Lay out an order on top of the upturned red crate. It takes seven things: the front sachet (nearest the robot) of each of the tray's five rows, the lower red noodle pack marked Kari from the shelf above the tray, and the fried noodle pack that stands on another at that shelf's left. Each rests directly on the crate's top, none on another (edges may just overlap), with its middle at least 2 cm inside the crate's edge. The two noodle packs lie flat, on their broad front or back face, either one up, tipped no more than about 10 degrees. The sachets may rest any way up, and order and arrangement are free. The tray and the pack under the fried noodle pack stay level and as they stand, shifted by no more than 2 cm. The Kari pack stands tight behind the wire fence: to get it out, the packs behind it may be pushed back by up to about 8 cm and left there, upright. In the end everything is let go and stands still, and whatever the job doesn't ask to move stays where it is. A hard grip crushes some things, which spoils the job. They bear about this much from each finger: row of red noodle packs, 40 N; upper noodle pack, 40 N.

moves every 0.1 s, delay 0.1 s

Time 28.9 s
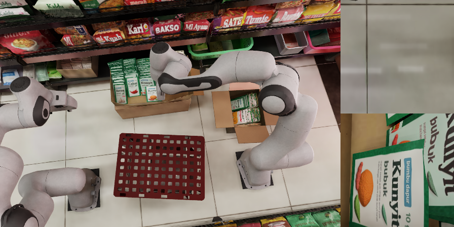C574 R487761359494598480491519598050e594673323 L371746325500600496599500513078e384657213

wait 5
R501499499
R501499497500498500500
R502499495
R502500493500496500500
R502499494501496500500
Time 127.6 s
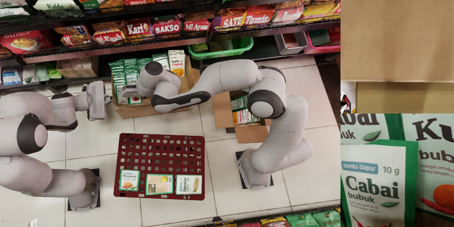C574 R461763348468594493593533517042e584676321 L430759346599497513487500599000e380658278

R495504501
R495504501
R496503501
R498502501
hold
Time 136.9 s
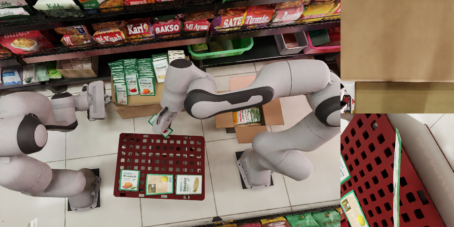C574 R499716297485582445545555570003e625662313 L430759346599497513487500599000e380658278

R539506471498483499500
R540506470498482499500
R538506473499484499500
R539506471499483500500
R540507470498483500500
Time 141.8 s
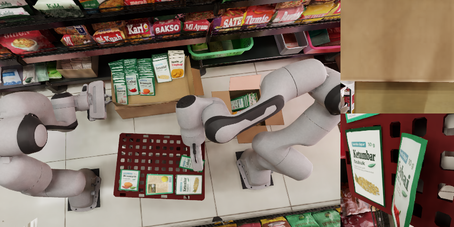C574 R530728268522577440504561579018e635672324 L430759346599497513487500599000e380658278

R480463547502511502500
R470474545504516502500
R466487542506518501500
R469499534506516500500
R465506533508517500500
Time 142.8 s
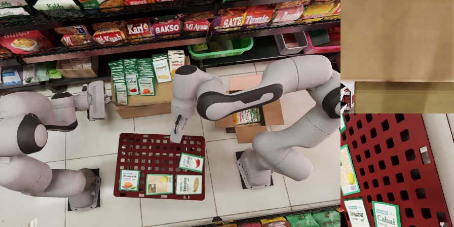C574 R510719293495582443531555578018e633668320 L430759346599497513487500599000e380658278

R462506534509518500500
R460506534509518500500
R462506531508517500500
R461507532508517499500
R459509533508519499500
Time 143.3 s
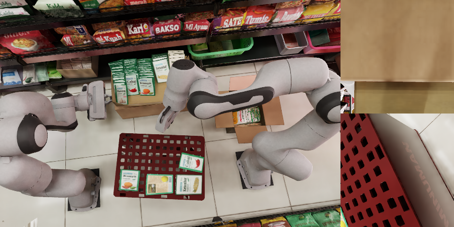C574 R498721303482586453547550573018e626663314 L430759346599497513487500599000e380658278

R462508531508518500500
R461510531508518500500
R460511532508519500500
R462511531507518500500
R462513532508518500506
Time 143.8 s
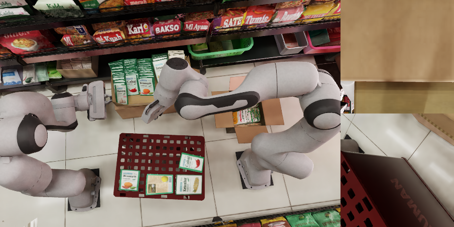C574 R486725313472589464562546564018e616660309 L430759346599497513487500599000e380658278

R461513533509519501506
R463512532509519501500
R464513532509519501500
R465512532509518502500
R466513534509518502500
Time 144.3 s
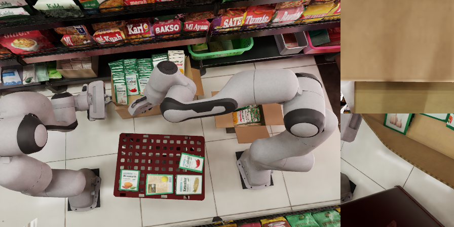C574 R472734323465591477575541552023e602659305 L430759346599497513487500599000e380658278

R467515536509518502506
R466517535507517503506
R466517533506516503500
R472512528503512504500
R474509526503510504500
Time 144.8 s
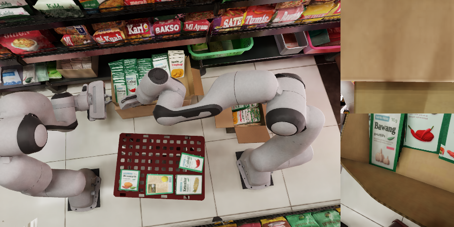C574 R462743332462592495585537538028e591663307 L430759346599497513487500599000e380658278

R477505526503509503500
R479502525504509503500
R481499523504508503500
R483496520503506503500
R485494519503505503500
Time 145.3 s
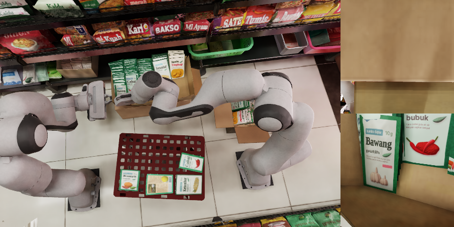C574 R456750337461592501588537530028e584668310 L430759346599497513487500599000e380658278

R487493519503505503500
R488493519503505503500
R489493518503505503500
R489493518503504503500
R490491516503503503500
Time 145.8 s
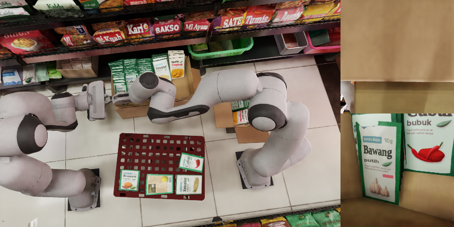C574 R453752339461592504589537526028e581670311 L430759346599497513487500599000e380658278

R492489515503502503500
R493488514503502503500
R495487514502502503500
R495486513502501503500
R496486513502501503500
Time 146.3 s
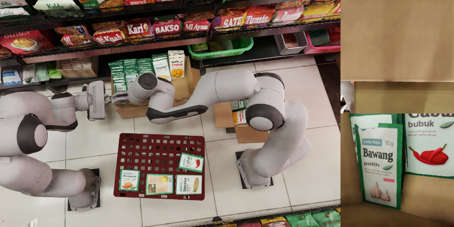C574 R451753340461592506590537525028e580671311 L430759346599497513487500599000e380658278

R497488511502501502500
R499492508
R500496504
hold
hold
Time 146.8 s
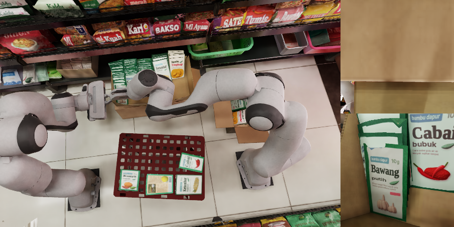C574 R450750343459591508589539524028e580671312 L430759346599497513487500599000e380658278

R501500498
hold
hold
R502500500
R502500501
R502500500
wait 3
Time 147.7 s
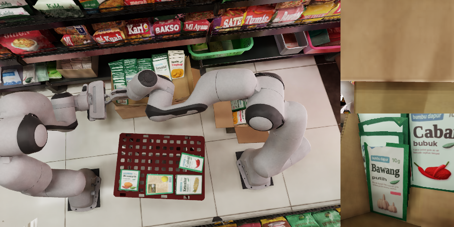C574 R450750343459591508589539525028e580671311 L430759346599497513487500599000e380658278

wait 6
R497511505500500501500
R492519510
R489524513499500503500
R484526512499499504500
R481526511498499505500
R480523509498499504500
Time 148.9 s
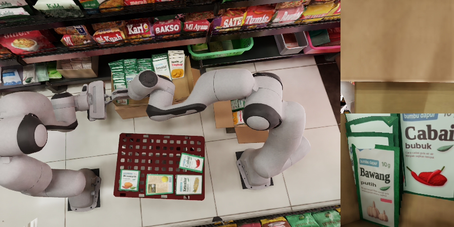C574 R450755345459591509589538525028e578673312 L430759346599497513487500599000e380658278

R480519509498499504500
R481514508498499504500
R481512507499500504500
R482512506499500503500
R482512505499500503500
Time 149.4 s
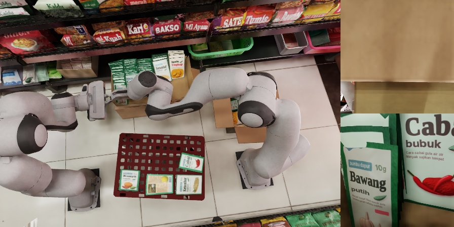C574 R448760347458590508588539526028e576676315 L430759346599497513487500599000e380658278

R482513504499500503500
R484511504499500503500
R486509505499501503500
R487507505498501503500
R488505505498501503500
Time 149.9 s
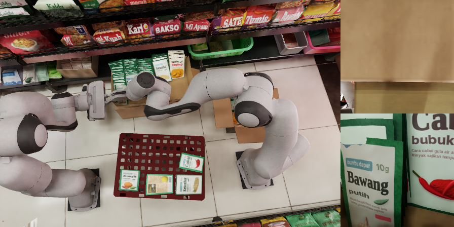C574 R446762347458590508588539526028e574678315 L430759346599497513487500599000e380658278

R488505504498501503500
R489505504498501503500
R490505503499501503500
R492504502
R495502500
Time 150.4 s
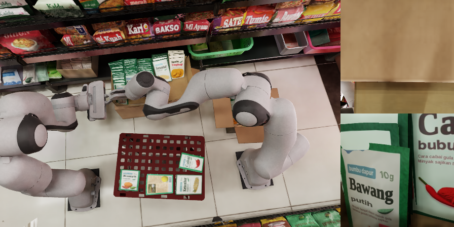C574 R444763348456590507588541526028e573680317 L430759346599497513487500599000e380658278

R498500500
R500498499
R502498499
R502499499
R502499499
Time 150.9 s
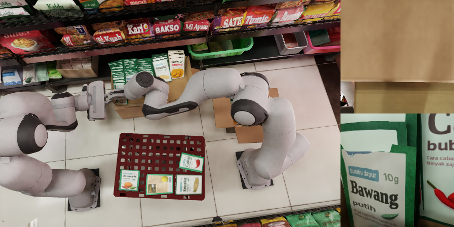C574 R443764348455589507587542525028e572681317 L430759346599497513487500599000e380658278

R502499499
R503499499
R503499499
R503499500
R503499500
R503499500
R503499500
R503499500
R503499500
R503499499
R503500500
R502500500
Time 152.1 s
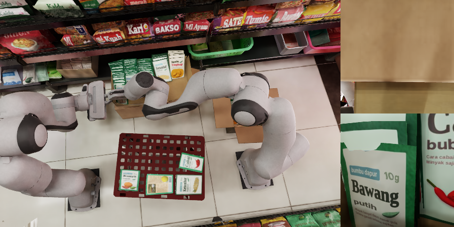C574 R443763348455589507587542525028e572681317 L430759346599497513487500599000e380658278

hold
R498500500499498500500
R496500499499495500500
R494500499499493500500
R492500498499491500500
R492501499499492500500
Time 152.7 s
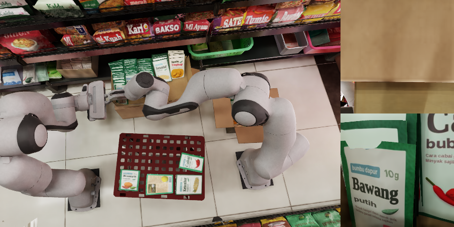C574 R443763348455589507587541527028e572681317 L430759346599497513487500599000e380658278

R493502500498494500500
R493503501498495500500
R493504502498495500500
R493504502498496500500
R493504502498496500500
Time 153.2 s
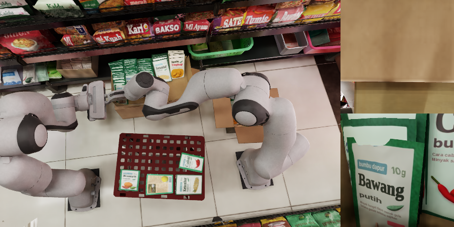C574 R443762347455589507586541530028e572681317 L430759346599497513487500599000e380658278

R493503502498497500500
R494502502498498500500
R495501501
R495500501
R496500500
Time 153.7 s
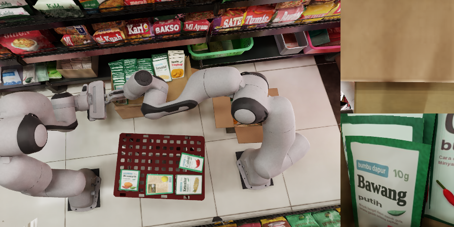C574 R442763348456590504586540532028e572683319 L430759346599497513487500599000e380658278

R497500500
R497500500
R497500500
R497498499
R497495499
R496493499
R496491498
R495488498
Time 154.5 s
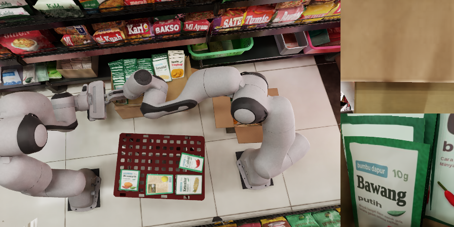C574 R442763348456590504586540532028e572683319 L430759346599497513487500599000e380658278

R495485497
R494482496
R493479495500500503500
R491475494500498505500
R490471493500497508500
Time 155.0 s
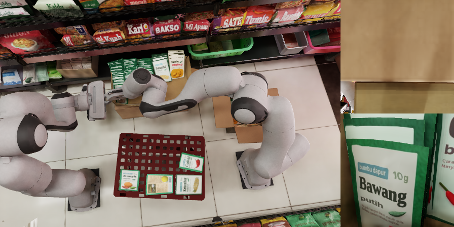C574 R442762348457590503586540532029e572683319 L430759346599497513487500599000e380658278

R487469492500496511500
R485467491500495513500 L502500499
R487473491500497511500 L503500499
R491483491500498508500 L503499499
R494491491500500505500 L503499499
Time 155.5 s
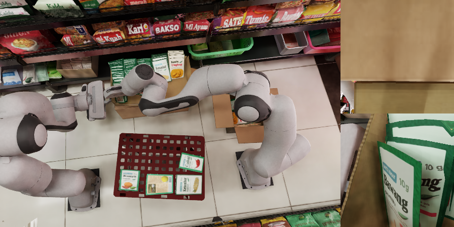C574 R439754348449586500580548536029e574682320 L429759346599497513487500599000e380658278

R496495491500500503500 L503499499
R496496491 L503499499
R496496491 L503499499
R497497491 L503499499
R497497491 L503499499
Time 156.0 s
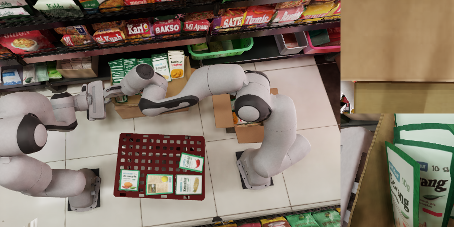C574 R438753348447585499579549536029e574682320 L429759346599497513487500599000e380658278

R497498491 L503499499
R499499494500498503495 L503499499
R500501496500497505495 L503499499
R501502498499496506493 L503499499
R500502499499496507493 L503499499
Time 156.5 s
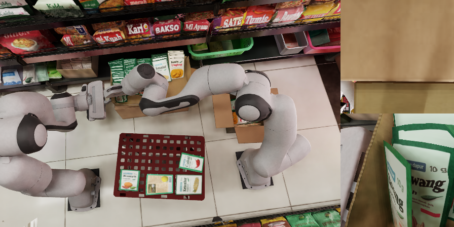C574 R438753348446584499578551537022e575682321 L429759346599497514486500599000e380658278

R501503500499497505493 L503499499
R498502497499498504495 L503499499
R501504497499499502495 L502499499
R502503497500499501495 L502499500
R502503496
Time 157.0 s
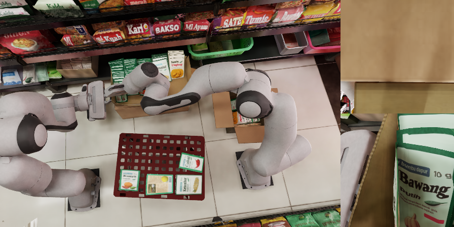C574 R438753349442581496574555538003e576683323 L429759346599497513487500599000e380658278

R502503497
R503503497
R509491497500500500507
R515480498
R520464496
R525454495
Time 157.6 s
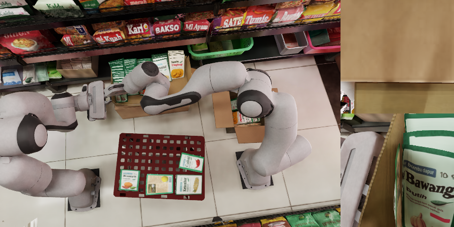C574 R438750348440580495573557538003e577682323 L430759346599497513487500599000e380658278

R526445490502500497500
R525440485503500495500
R522439481503500494500
R520439480503501494500
R518461486503501494500
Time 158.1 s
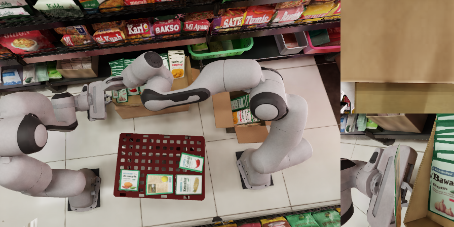C574 R440726345437577493570560538003e584674319 L430759346599497513487500599000e380658278

R516481494503501494500
R514498500502501494500
R512507503501502495500
R511509504501502495500
R511508503501502496500
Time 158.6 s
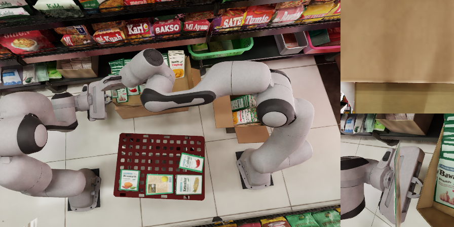C574 R442717342438579495571558539003e586669313 L430759346599497513488500599000e380658278

R509507502501501496500
R507504501501501497500
R506501500
R504498499
R503497499
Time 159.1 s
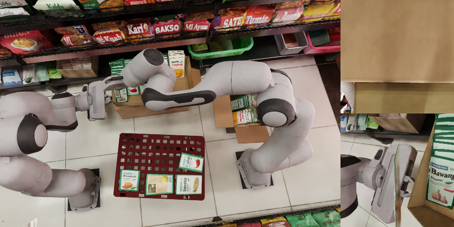C574 R444720342441581495573556539003e587669313 L430759346599497512488500599000e380658278

R501498499
hold
hold
hold
hold
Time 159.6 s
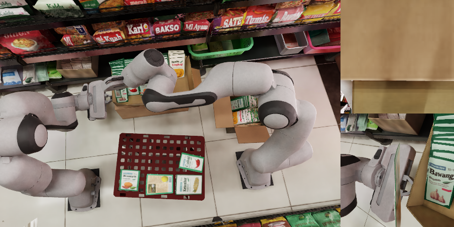C574 R445719342442581496574555540003e587668312 L430758346599496512488500599000e380658278

hold
hold
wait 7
R511500491498494499500 L488499497
R524500482497488498500 L476497495
R532499478497484497500 L469496494
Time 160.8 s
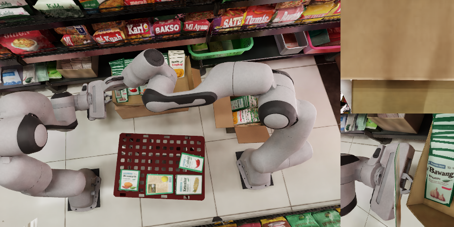C574 R446719341442581494573555539002e588667312 L429758347599497513487500599000e380658278

R542499478499482496500 L464485493500496500514
R547500478500481495500 L463475493500492500509
R547501478501482495500 L466468492500490501508
R548502476501481494500 L470459490501488501506
R548502475501481494500 L473454491501485502515
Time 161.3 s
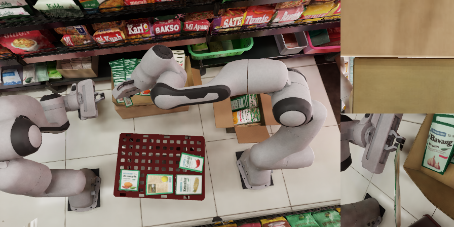C574 R458718332448582476566556550002e598664312 L417754348598496522478501598008e377656272

R546503477501482495500 L476455492500483503505
R546503477501482495500 L477454492500482503510
R546504477501481495500 L477454492500481502510
R544505478501481496500 L477457492500481502507
R543504478500481496500 L476457492500481502510
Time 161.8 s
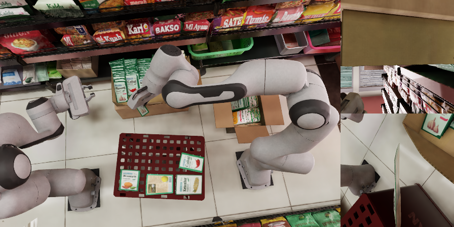C574 R473717322461584463557554562002e608661310 L409738349591497541459501591030e377651249

R544504477499480497500 L476457492500480502510
R541503477497481497500 L477460493500481502506
R543501477496480498500 L478460494500481502510
R544500476495479498500 L479460494500481503510
R543499478495480499500 L480463495500482503506
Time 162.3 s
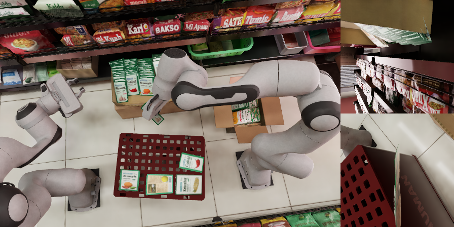C574 R488718313476586454546551572002e616659309 L401722350579497561439502579046e379654224

R545499478496480499500 L482463498500482503509
R546500478496479499500 L483463502500481503509
R545500480497480499500 L486467504500482503506
R545501479497479499500 L489467510500481504507
R547501479497479499500 L491466516500481504507
